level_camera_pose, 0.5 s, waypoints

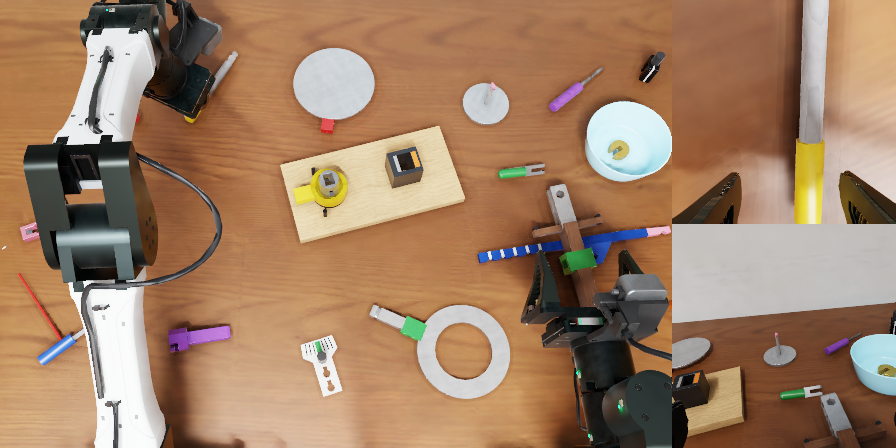R 274 717 207, -4 9 100, 99 11 3, 93. L -219 866 506, 12 97 23, 89 0 -46, 46. Camera 898, 0 94 33, 100 0 0
R568679302496509600599511503093 L445717377512597523589500454046

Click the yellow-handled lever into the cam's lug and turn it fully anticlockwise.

L447720376512597522588499453046
